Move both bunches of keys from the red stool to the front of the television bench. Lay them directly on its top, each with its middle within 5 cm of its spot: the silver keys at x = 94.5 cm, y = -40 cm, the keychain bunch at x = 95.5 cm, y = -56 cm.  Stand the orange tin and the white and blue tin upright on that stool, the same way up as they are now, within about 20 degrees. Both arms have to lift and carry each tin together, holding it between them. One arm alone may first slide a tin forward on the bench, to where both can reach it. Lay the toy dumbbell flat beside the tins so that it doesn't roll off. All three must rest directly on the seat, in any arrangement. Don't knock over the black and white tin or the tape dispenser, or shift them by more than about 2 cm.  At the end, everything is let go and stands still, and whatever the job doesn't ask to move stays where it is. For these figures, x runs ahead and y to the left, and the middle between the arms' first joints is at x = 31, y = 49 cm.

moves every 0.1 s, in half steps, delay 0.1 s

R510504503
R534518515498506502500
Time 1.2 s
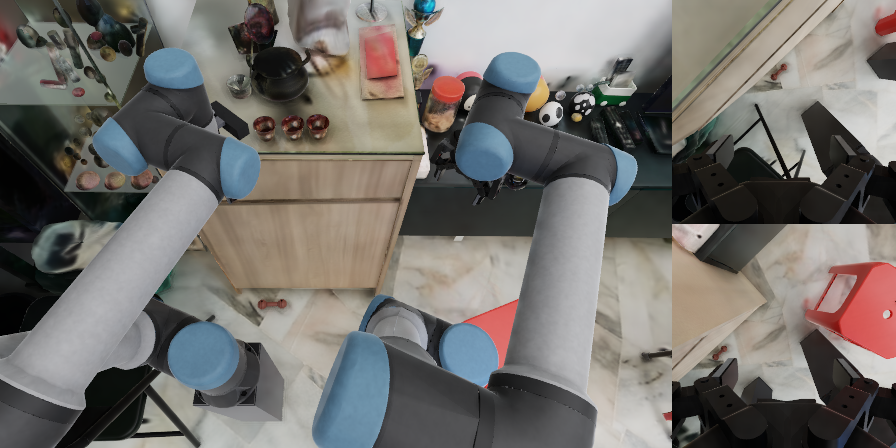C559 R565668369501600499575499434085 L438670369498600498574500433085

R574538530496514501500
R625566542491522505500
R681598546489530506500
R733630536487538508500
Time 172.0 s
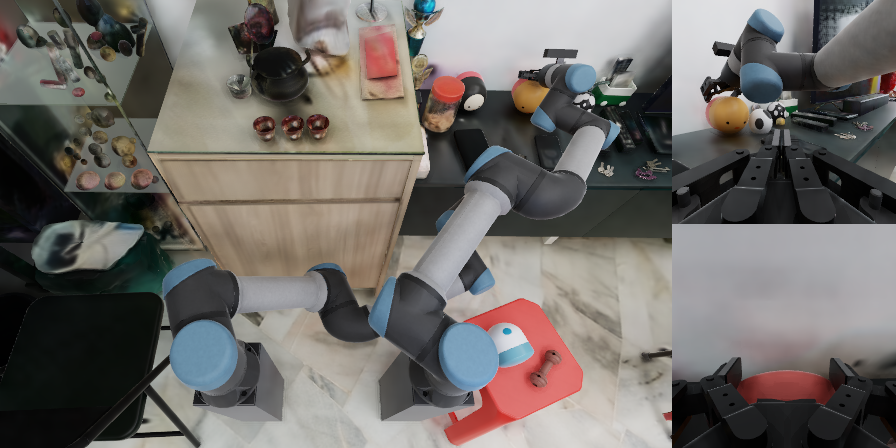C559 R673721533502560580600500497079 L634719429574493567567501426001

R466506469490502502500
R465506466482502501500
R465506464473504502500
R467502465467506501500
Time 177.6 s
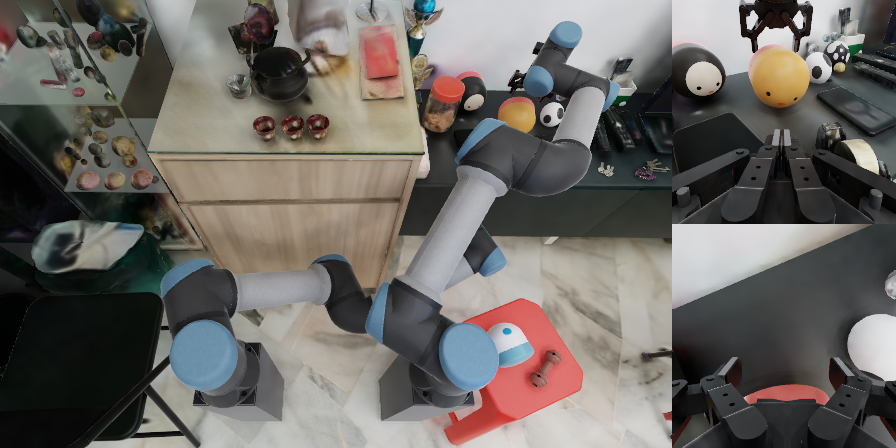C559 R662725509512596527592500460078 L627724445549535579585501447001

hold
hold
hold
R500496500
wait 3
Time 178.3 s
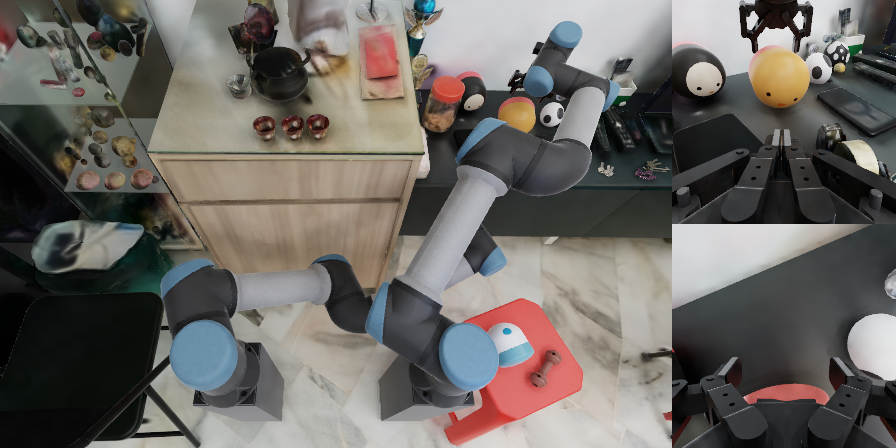C559 R662724509512596527592500460078 L627724446549535579585501447001

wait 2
R494498499496492501463
R488496496494484501463
R483496495493476503463
R477498492491470503490
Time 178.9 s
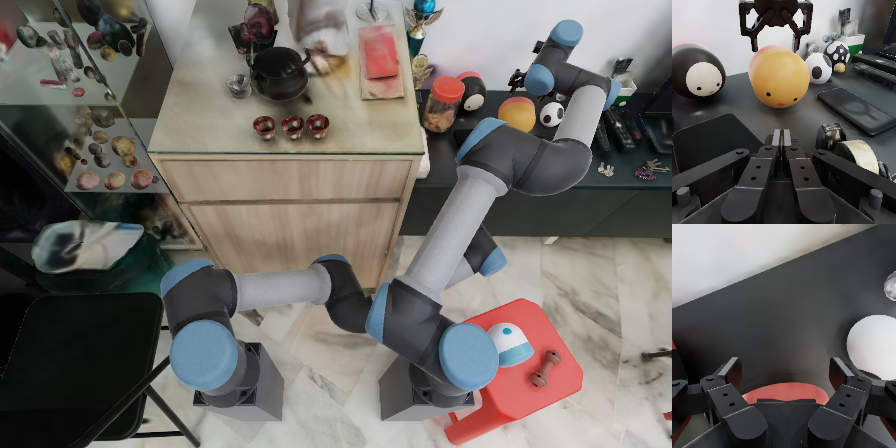C559 R662724509511596526593500462074 L627724446549535579585501447001

R478502486493474503472
R483502481496482501486
R485500477496490501500
R490500474496496501500
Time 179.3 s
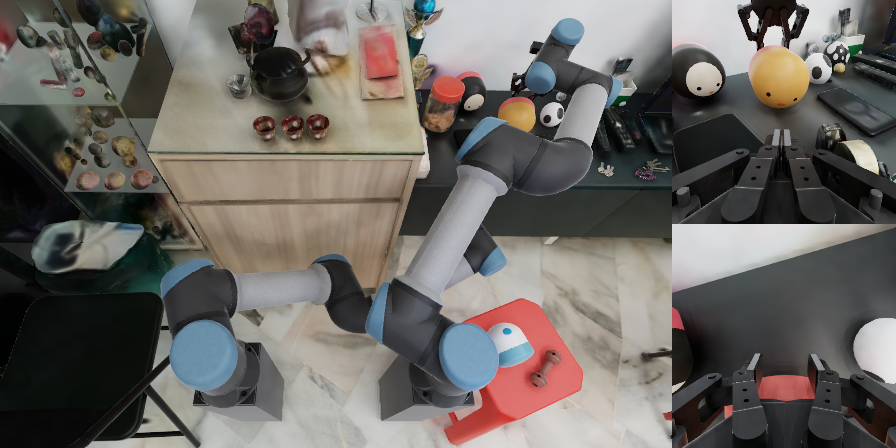C559 R659724507507597525596500473041 L627724446549535579585501447001

R495500477495506503500
R503500480495512503500
R509500481493522503500
R513502480493528503500
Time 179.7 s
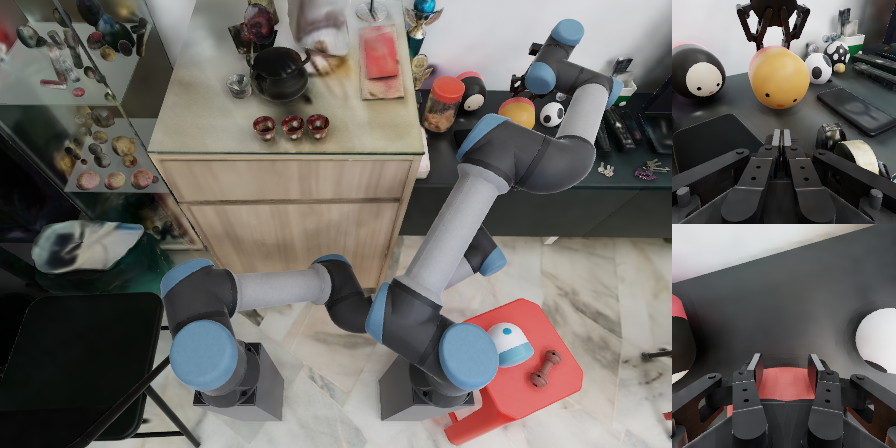C559 R658723505507597523596500471041 L627724446549535579585501447001

R515502480494534501500
R517502478496536501500
R514500476496534501500
R508500473495530503500
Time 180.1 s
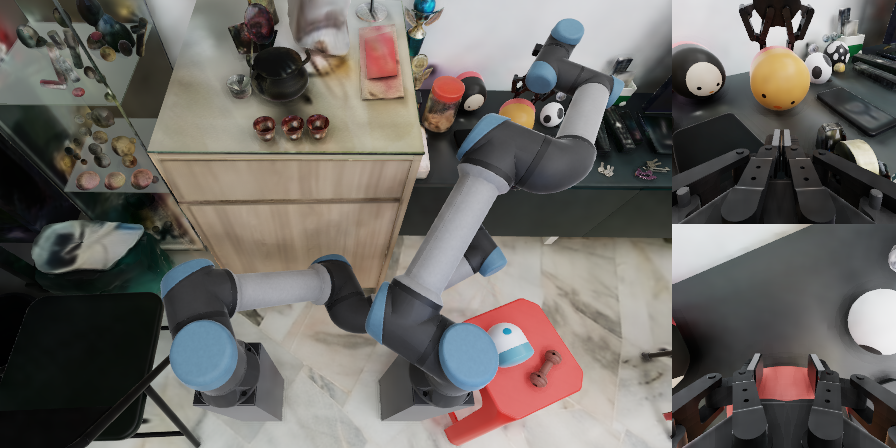C559 R660724502509598519590500457041 L627724446549535579585501447001

R499500467495520503500
R491500464495514503500
R486502461495508503500
R484502459495504503500
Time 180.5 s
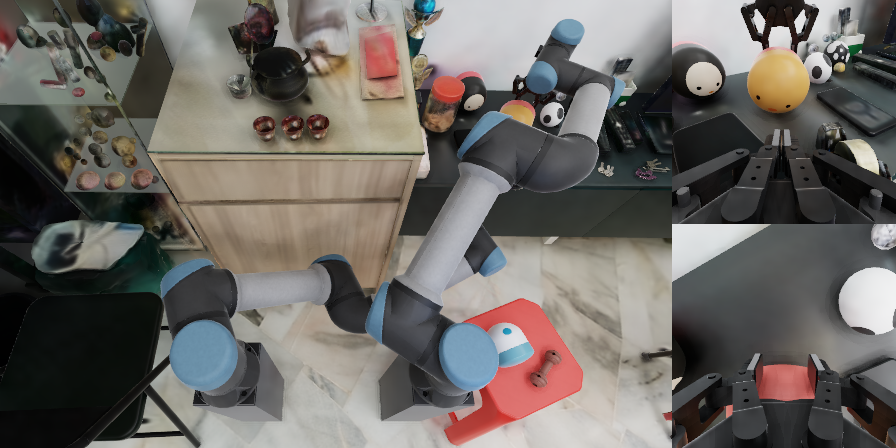C559 R659724499509598517587500450041 L627725446549535579585501447001

R482502459493502503500
R480502457
R480502457 L503506505498500502499
R480502457496500501500 L505510509495500503499
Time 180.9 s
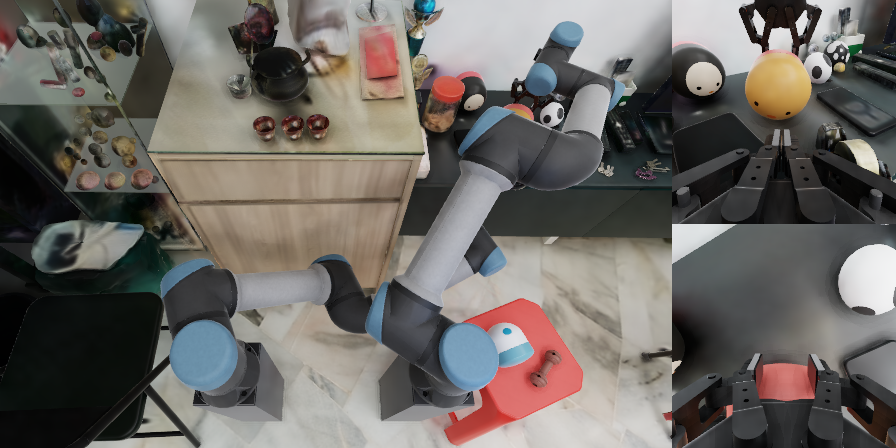C559 R656724494508599515586500449041 L627725446549535579585501447001

R480500457496500501500 L508516513493500505499
R480500458495500503500 L510516516491500505499
R485500467 L508510515493500503499
R486502470 L510508516491500503499
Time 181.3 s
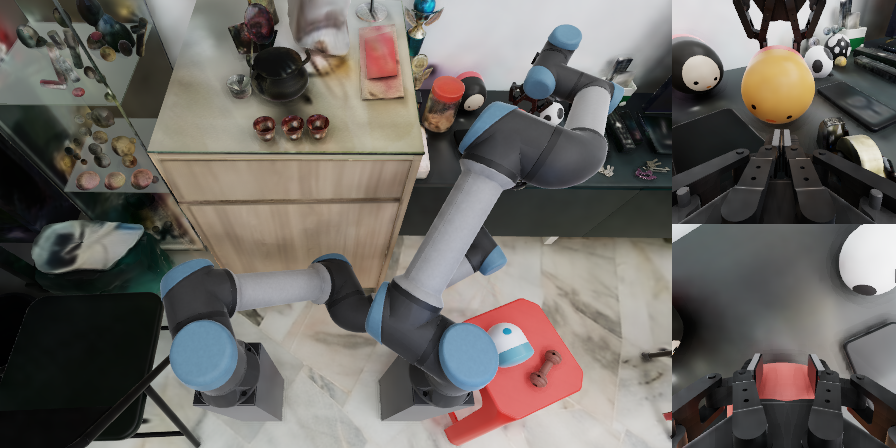C559 R654724490508599513586500449041 L628727446549538578585501447001

R488502472496500501500 L509508518491500503499
R491502478 L508504513493500503499
R495502481496504501500 L510506516493500503499
R500502484495508503500 L510506516493498503499
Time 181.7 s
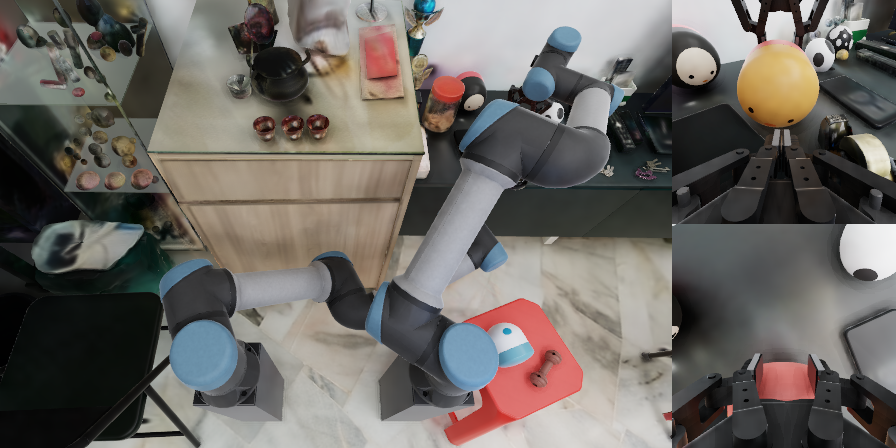C559 R652724486507599512586500449041 L629729448548541577584501446001

R502502488498508502500 L508504513493498503499
R505502495493508505500 L506502513
R508504501491506505500 L506500511
R511506508489504506500 L504498511496500501499
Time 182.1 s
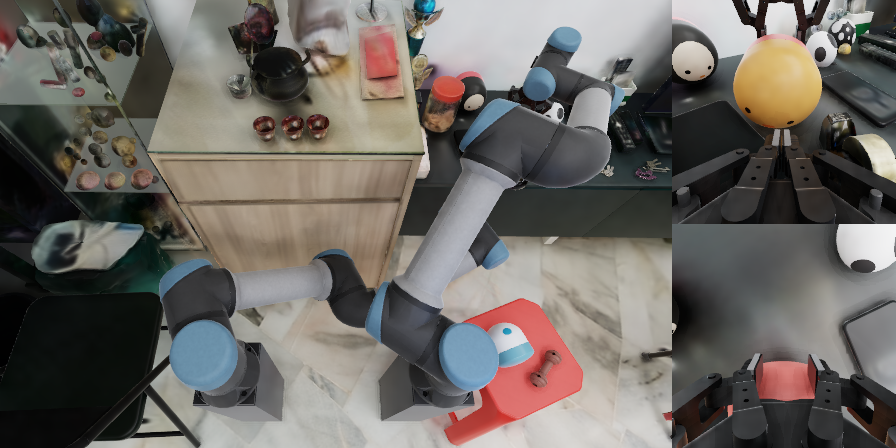C559 R652723485506599510585500447041 L630731449547544576585501447001

R513510510489502508500 L504498511
R512512512489500508500 L505496509
R510512512489500508500 L505496509498500502499
R509514509489500506500 L503496507
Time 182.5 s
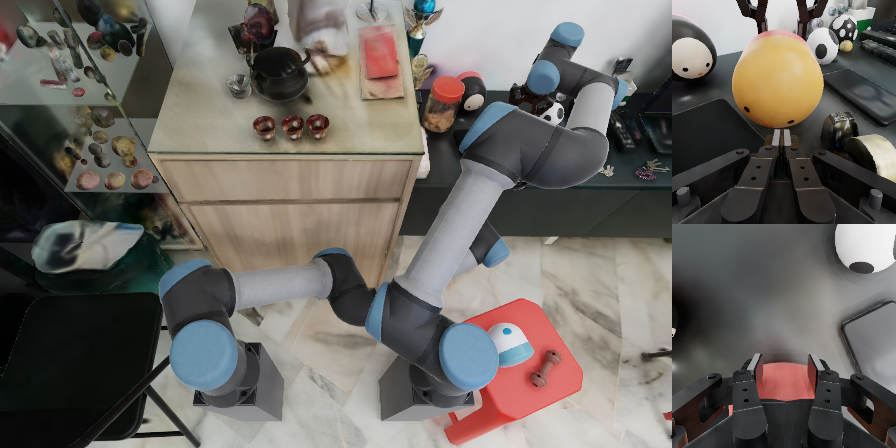C559 R653723487503600505584500446041 L630732450547545576585501447001

R507516507491500507500 L503496507
R505516505491500507500 L503494507
R506518503491500505500 L503494507498500502499
R504518503491500505500 L503494507
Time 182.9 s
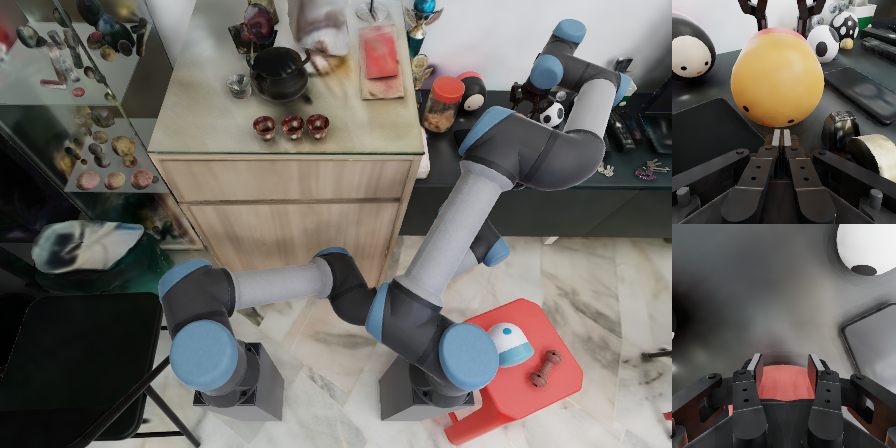C559 R654724488501600502584500446041 L631732451547546575585501447001

R504518503493500505500 L503494507
R504518503493500505500 L503494507
R504518503493500505500 L503494507
R504518503493500505500 L501492506
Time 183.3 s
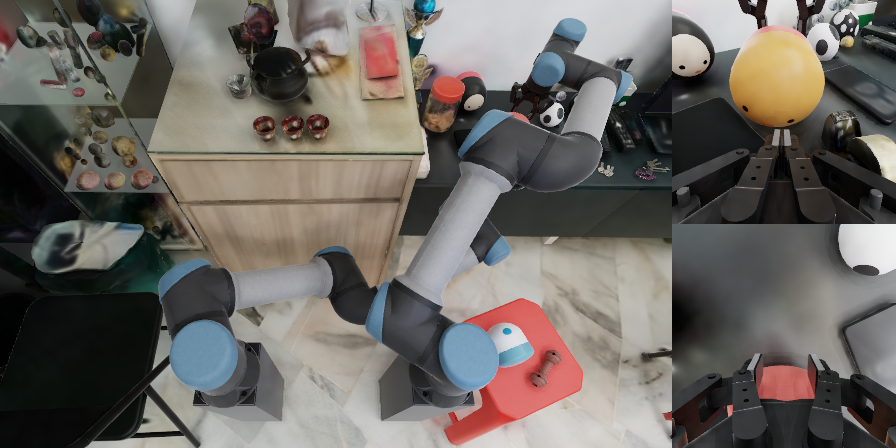C559 R654725488500600499584500446041 L631733451547547575584501446001

R504518503493500505500 L501492506498498500499
R504518503493500505500 L501492506
R504518503493500505500 L503492505
R502518502493500505500 L503494505
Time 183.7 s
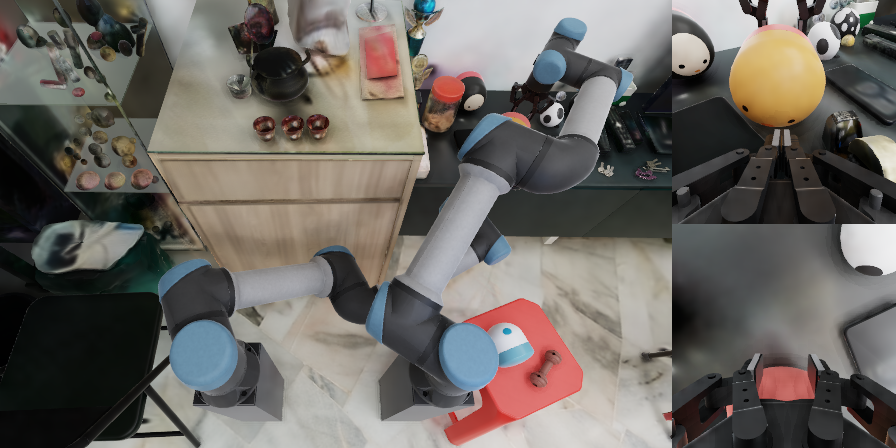C559 R655726488498600497584500446041 L631733452546548575585501447001

R502518500493500503500 L501496504
R502518500495500503500 L501498504498500502499
R502516500
R502514500
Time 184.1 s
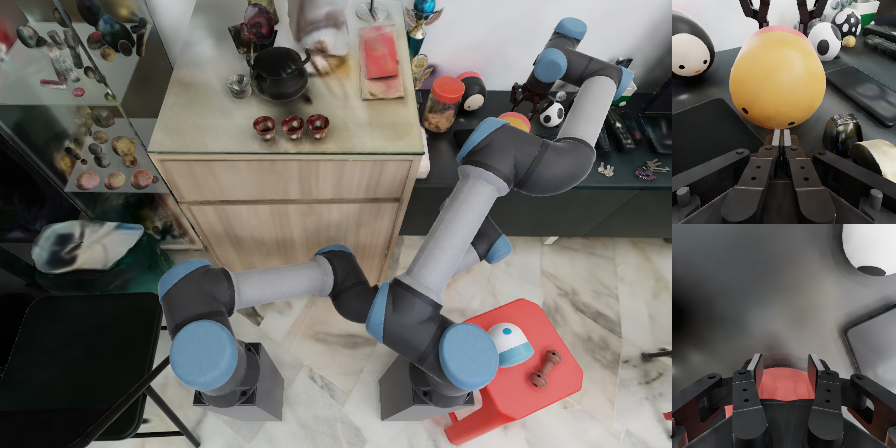C559 R655726489497600495584500446041 L631733452546548575585501447001

R502512500
R500512500
R500510498
R500510498
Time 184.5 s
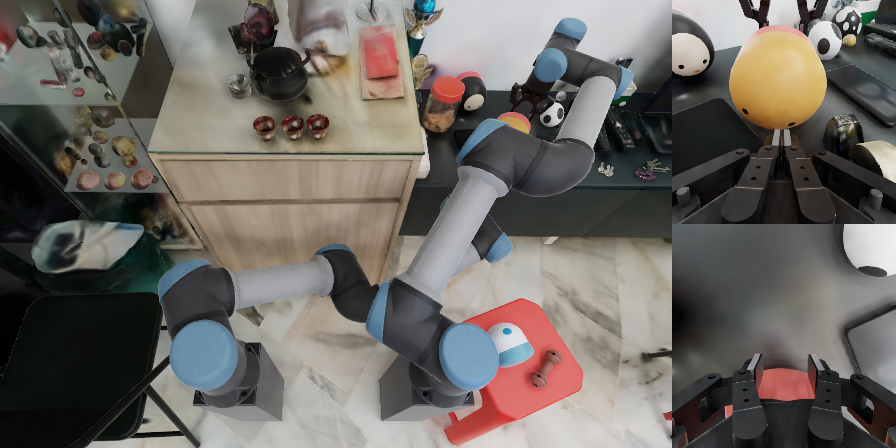C559 R655727489496600494584500446041 L632732452546549574585501447001

R500508498
R500506498
R500502500
hold
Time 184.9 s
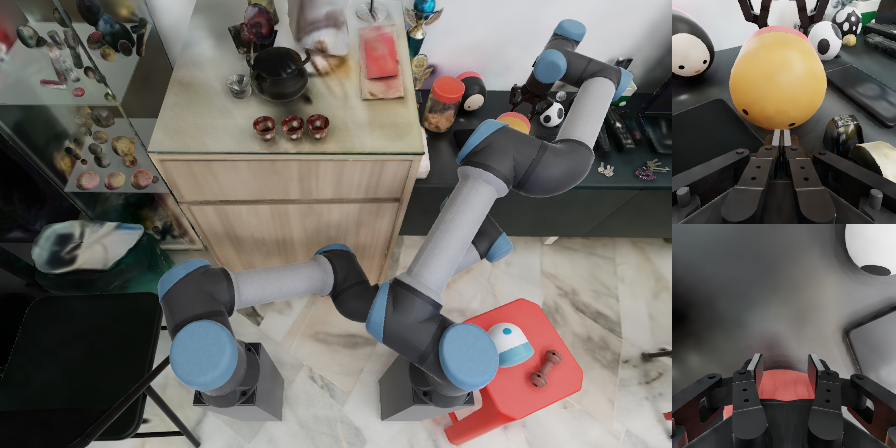C559 R655728489496600494584500446041 L632732452546549574585501447001

hold
hold
hold
hold
R496498499502500502489 L499498506500494502499
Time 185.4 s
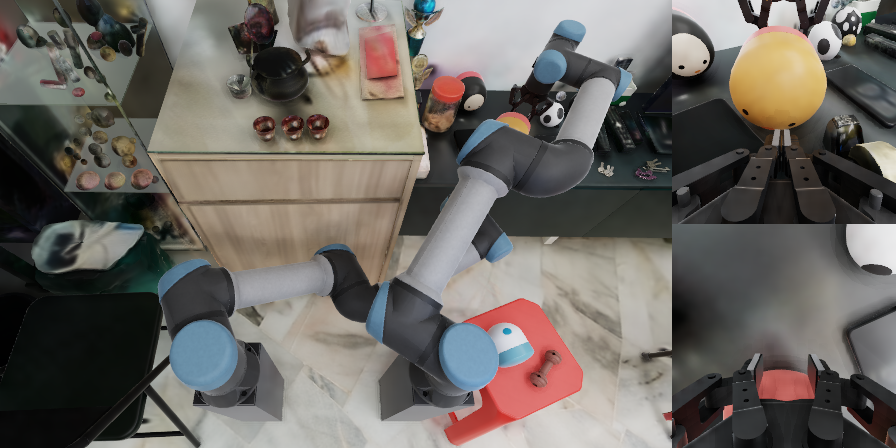C559 R655728489496600494584500446041 L632732452546549574585501447001

R492498501503500505489 L498494512501490506499
R486498500505498507489 L499492518500484510499
R484496500507498509490 L499490520500482512499
R483494493505498507495 L505492521500484510499
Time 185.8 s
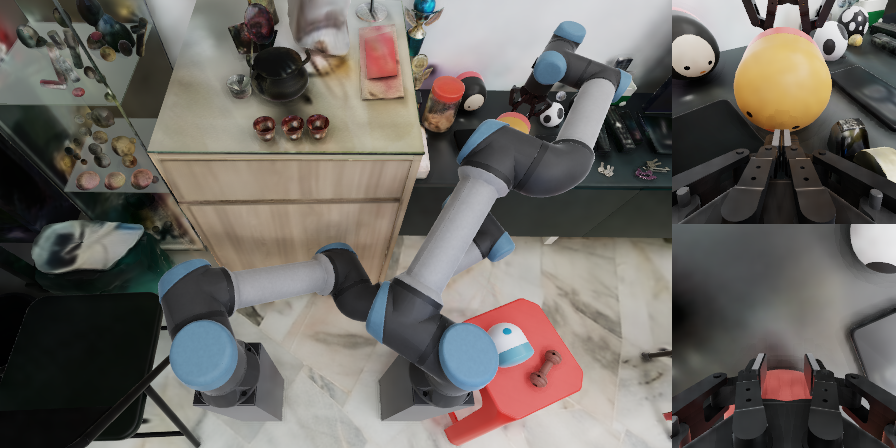C559 R654729489494600495584503447030 L631732454541550576587503451001

R483492489503498505500 L507494521499490508499
R486492488 L509496518499494504499
R490490488 L510498514
R492490489 L508498511
